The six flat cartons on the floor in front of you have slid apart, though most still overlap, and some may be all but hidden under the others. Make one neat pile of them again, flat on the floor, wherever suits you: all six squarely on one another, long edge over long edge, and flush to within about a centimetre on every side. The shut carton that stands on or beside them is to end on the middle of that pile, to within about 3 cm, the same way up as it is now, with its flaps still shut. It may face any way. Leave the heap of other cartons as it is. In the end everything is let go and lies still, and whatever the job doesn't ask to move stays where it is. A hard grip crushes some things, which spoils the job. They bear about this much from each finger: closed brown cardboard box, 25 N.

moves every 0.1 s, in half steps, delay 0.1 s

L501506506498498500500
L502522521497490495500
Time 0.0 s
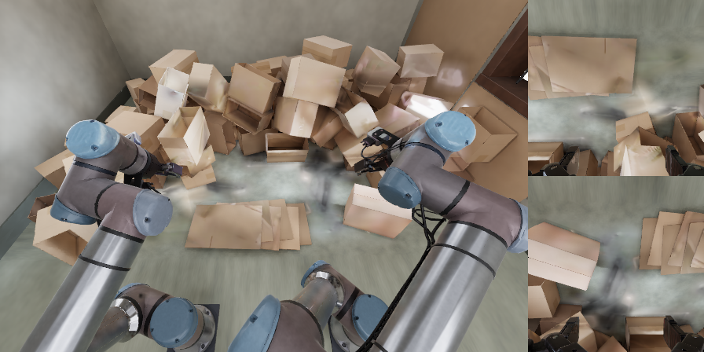C548 R583630372499588548400499500087 L415629372499587549400499501088

L501546543493480493500
L500580569489464485500
L497618595484450480500
L489658614479436475500
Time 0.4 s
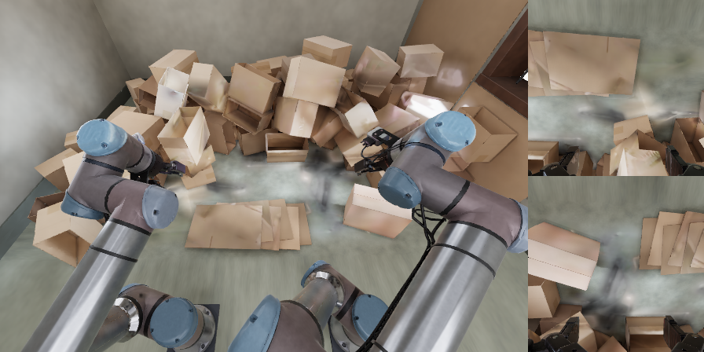C548 R583630372499588548400499500087 L415634377498589546400501493088

L479698622475424472500
L467734624471412470500
L471692592478430477500
L459714581476422477500
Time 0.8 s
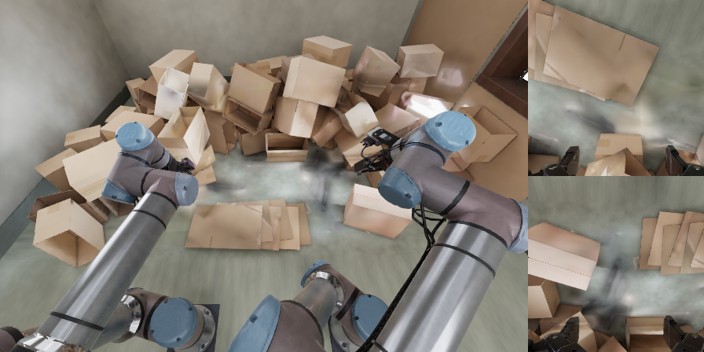C548 R583630372499588548400499500087 L413655391496593536407510464088

L450738567476416477500
L457692548479432481500
L448722536478424479500
L439742520476418479500
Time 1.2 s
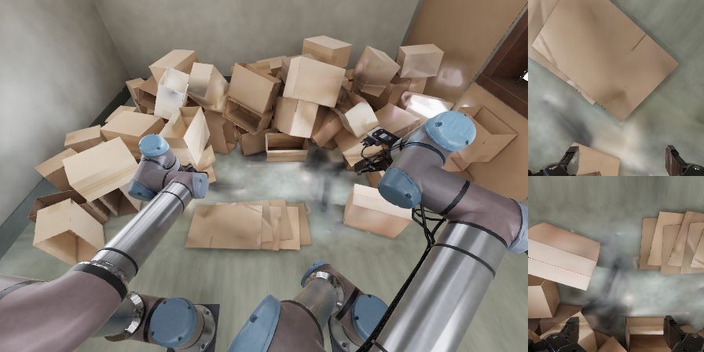C548 R583630372499588548400499500087 L408681400495597526424513436088

L449696510481434484500
L442716494479426483500
L439724477478422485500
L437736461477418485500
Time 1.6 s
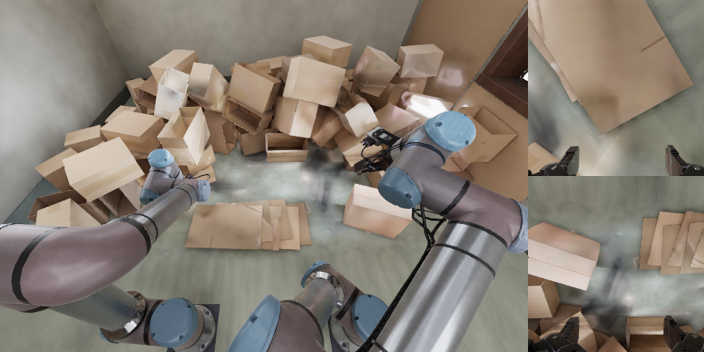C548 R583630372499588548400499500087 L401709402496599514451511413088

L439734447476418487500
L445712440478424489500
L457676442482436490500
L467630450485452493500
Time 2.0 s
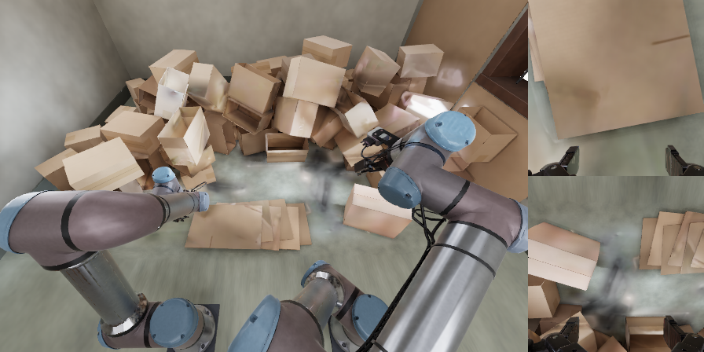C548 R583630372499588548400499500087 L394733397498600505479504402088

L481584465491470496500
L488548479495482497500
L494526489498492500500
L497512495
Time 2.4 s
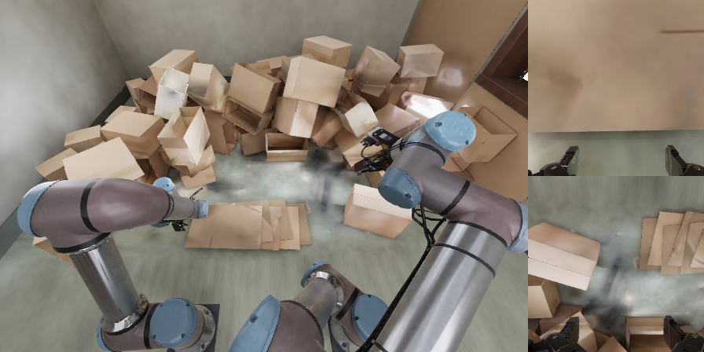C548 R583630372499588548400499500087 L391746392500600500495500400088

L498506498
hold
hold
R500500502
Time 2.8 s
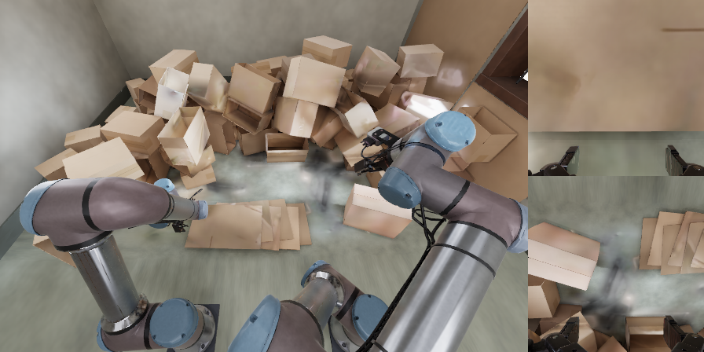C548 R583630372499588548400499500087 L391747392500600500496500400088

R499504504500502502500
R500508510499504504500
R498516518496508507500
R497524526496512511500
R495530536493516515500
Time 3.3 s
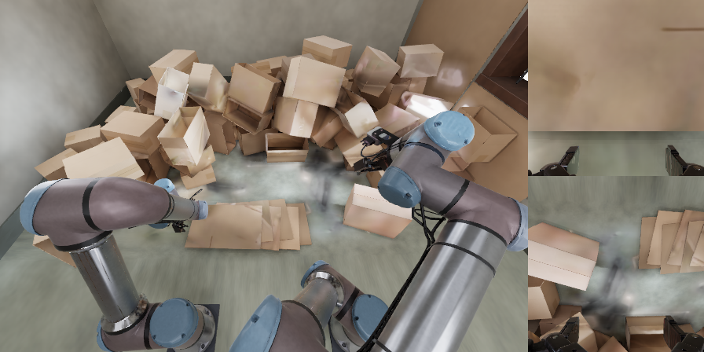C548 R583631373498588547400497502087 L391747392500600500496500400088

R491538543490520518500
R488546551490524520500
R482554558487528522500
R477562565487532524500
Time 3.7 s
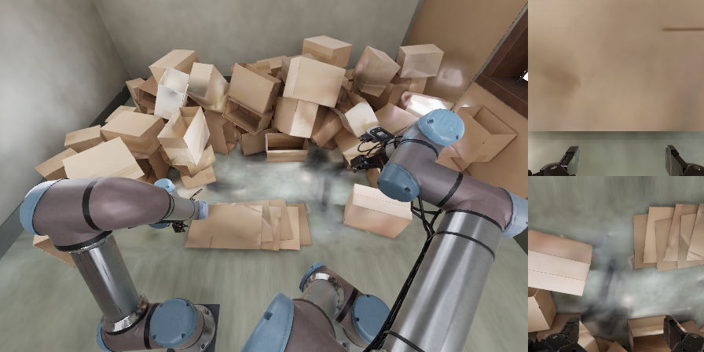C548 R582635378496589544401491509087 L391747392500600500496500400088

R469572571485534525500
R460582576483538525500
R451590578480540527500
R443600580478542526500
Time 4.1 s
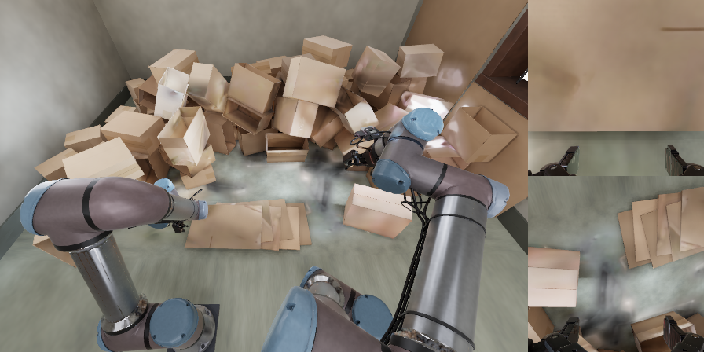C548 R579643386492591540405482524087 L391747392500600500496500400088

R432608582477544524500
R420616580475548523500
R411624578475550521500
R399632573473550521500
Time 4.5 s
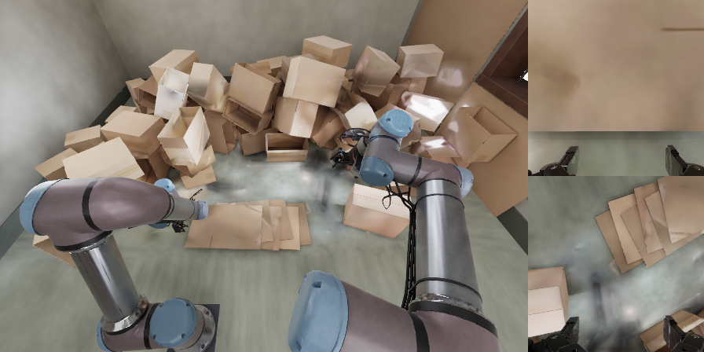C548 R571655396489594533413475542087 L391747392500600500496500400088

R390640569474552519500
R381646561472552517500
R373650554473554513500
R365656542473554511500
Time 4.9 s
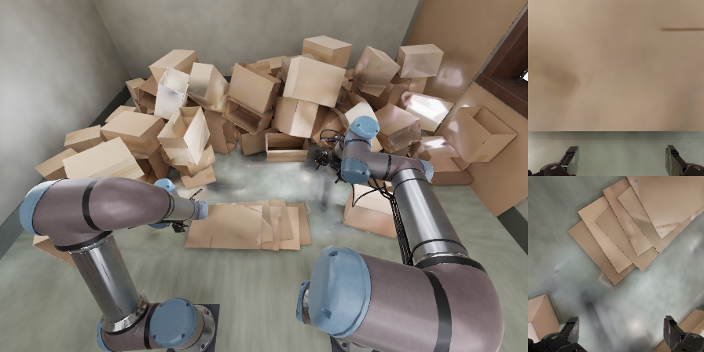C548 R557673405487596524428475565087 L391747392500600500496500400088

R359658532474554509500
R355660521474554507500
R353662509475554503500
R353662499475554501500
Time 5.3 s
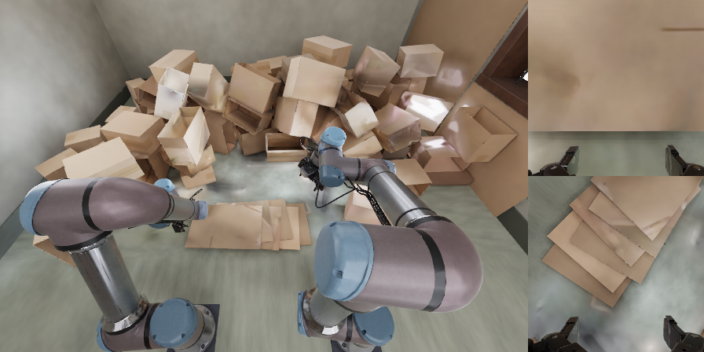C548 R540692409488598516446480582087 L391747392500600500496500400088

R356660487478552500500
R358658477480552498500
R364654468482550496500
R370648459483548494500
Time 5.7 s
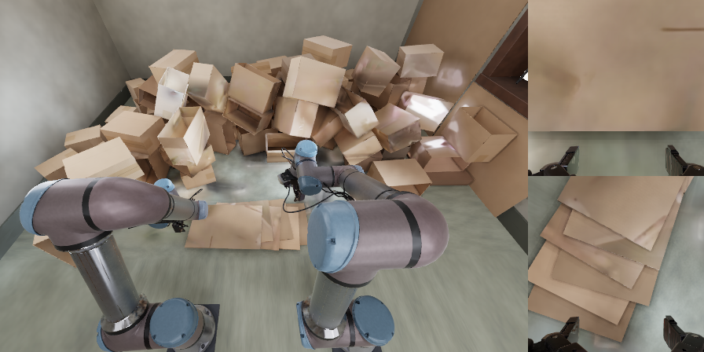C548 R523711408491599509465489593087 L391747392500600500496500400088

R377642452485546493500
R386634448487542493500
R395626446489540494500
R405616444489536494500
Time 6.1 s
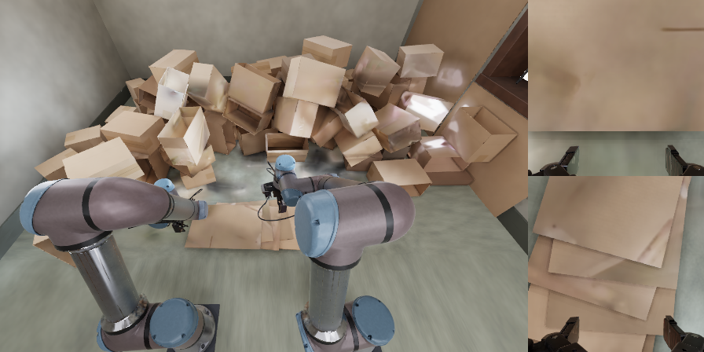C548 R510726403494600505481494598087 L391747392500600500496500400088

R416606444491532492500
R427596446493528493500
R439582451495526493500
R450570457495522495500
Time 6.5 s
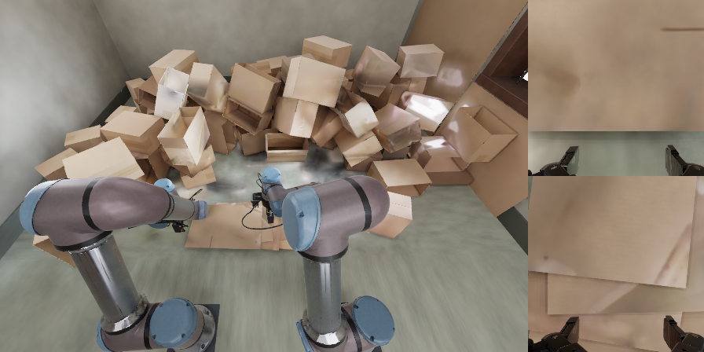C548 R498740396498600501496499600087 L391747392500600500496500400088

R462554466497518495500
R472540476496512497500
R483526484498508498500
R490516490
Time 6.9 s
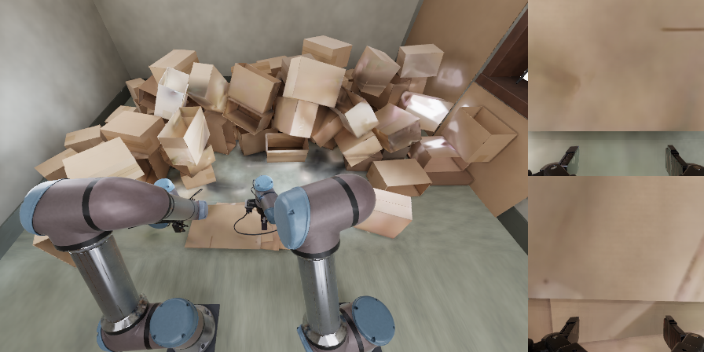C548 R494746393500600500503500600087 L391747392500600500496500400088

R495508495
R498504498
hold
hold
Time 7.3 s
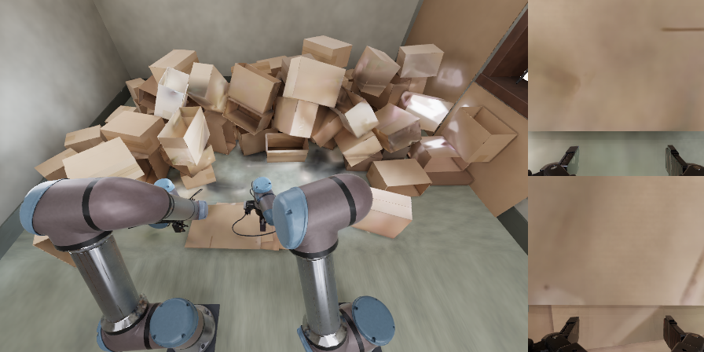C548 R493747392500600500504500600087 L391747392500600500496500400088

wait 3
R502506500 L499508504
R502514500 L501516506
R502522500 L500526512
R504528501 L501534516
R504522503 L501530515
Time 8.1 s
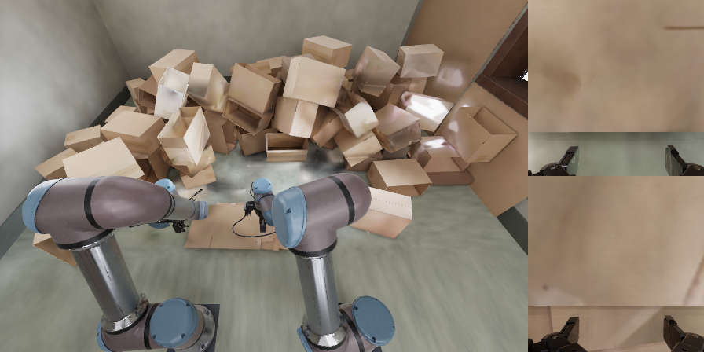C548 R493748392500600500504500600087 L391748393500600500496500400088

R504524503 L502530513
R504526503 L502530513
R502524502 L502528511
R502524500 L502528509
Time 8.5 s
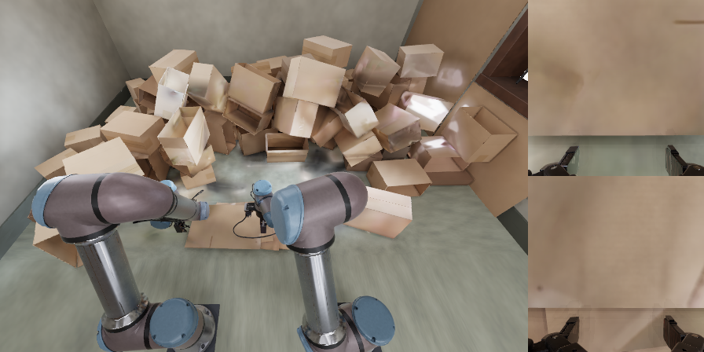C548 R494752392500600500504500600087 L391752394500600500496500400088

R500526500 L503528507
R500522500 L503526505
R500520500 L504522503
R500518502 L502520500
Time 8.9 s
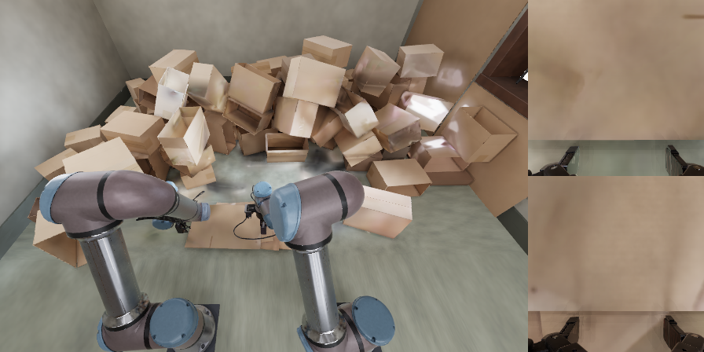C548 R494755392500600500504500600087 L391755395500600500496500400088

R500512502 L502514500
R500508502 L502510500
R498504502 L502506500
L502504500
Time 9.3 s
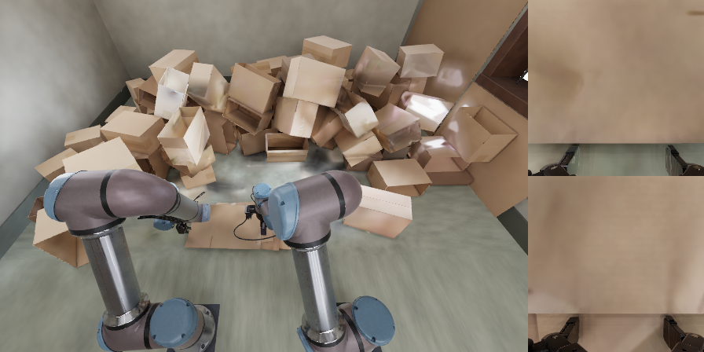C548 R494756392500600500504500600087 L391757395500600500496500400088

R496500501 L504502499
R491498502 L506500499
R489498502 L508500500
R489498502 L511500498
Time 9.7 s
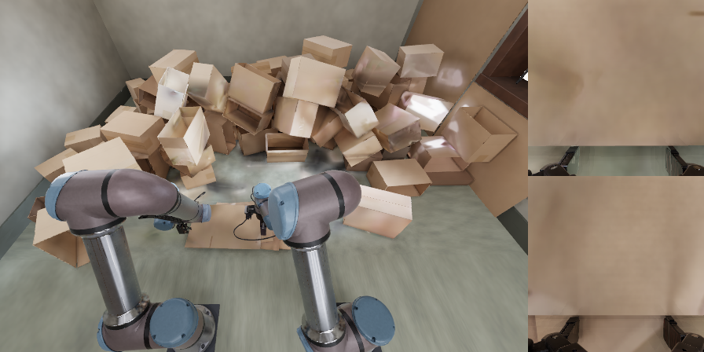C548 R493757392500600500504500600087 L392757395500600500496500400088

R490498500 L511500498
R490498500 L511498498
R492498500 L509498498
R492498500 L509498498
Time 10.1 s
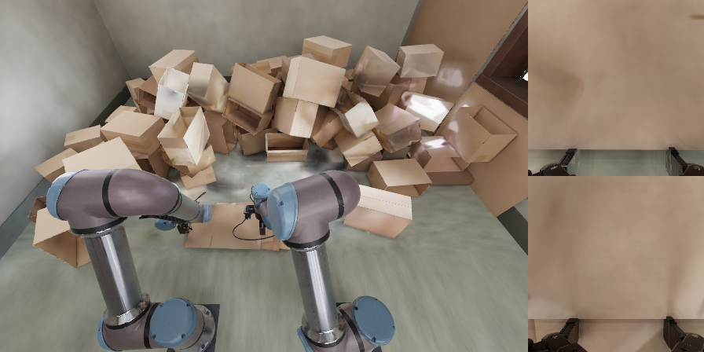C548 R492757392500600500504500600087 L393757395499600500496500400088

R492490500 L509492498
R492484500 L509484498
R492474500 L507476497
R492462500 L507468497
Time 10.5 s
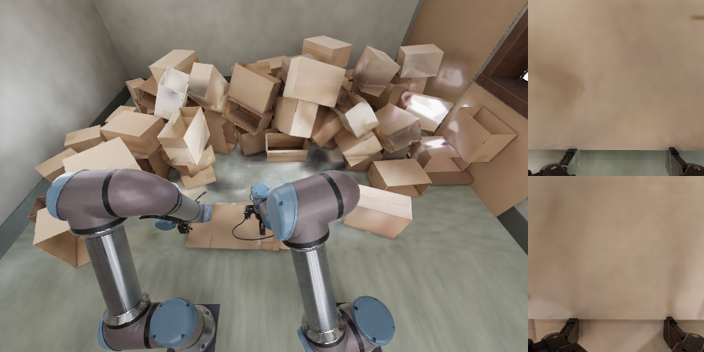C548 R493757392501600499504501600087 L393757395499600500496500400088

R491466502 L507472497
R491472502 L507478497
R491480502 L506486499
R491486502 L506492499
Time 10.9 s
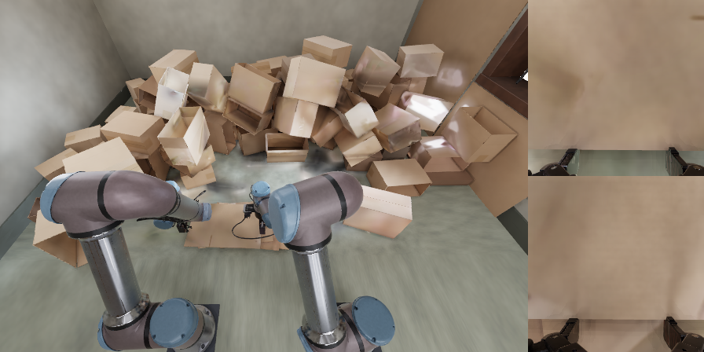C548 R493754392501600499504501600087 L393754395499600500496500400088

R491488502 L506494499
R491490502 L506496499
R491490502 L506496499
R491492504 L506498499
R491492504 L506498499
R491492504 L506498499
R491492502 L506498499
R491492502 L506498499
R491492502 L506498499
R491492502 L506498499
R491492502 L506498499
R496492511 L513498507
R502492519 L517498516
R509492528 L525498526
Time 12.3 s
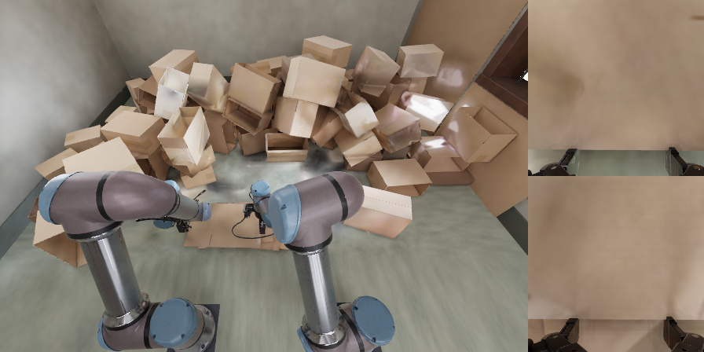C548 R493753392501600499504501600087 L393753395499600500496500400088

R515492536 L530498531
R519494539 L534500535
R520496541 L536500536
R520496541 L537500538
